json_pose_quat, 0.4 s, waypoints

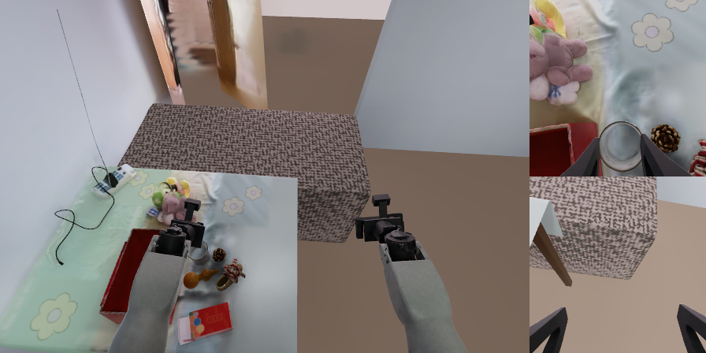R 584 -285 235, 76 -8 -65, 2 -99 14, 89. L 568 295 197, 62 -1 -79, -16 -98 -12, 32. Base. Camera 159 62 977, 63 0 -78, 1 -100 0
{"right": {"position": [0.584, -0.285, 0.235], "rotation": [0.060, 0.906, 0.040, 0.416], "gripper": 0.089}, "left": {"position": [0.568, 0.295, 0.197], "rotation": [0.030, -0.940, 0.096, -0.325], "gripper": 0.032}, "base": [0.000, 0.000, 0.000]}

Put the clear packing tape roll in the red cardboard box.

{"right": {"position": [0.584, -0.287, 0.230]}, "left": {"position": [0.552, 0.281, 0.153], "rotation": [-0.005, -0.959, 0.174, -0.226], "gripper": 0.033}}
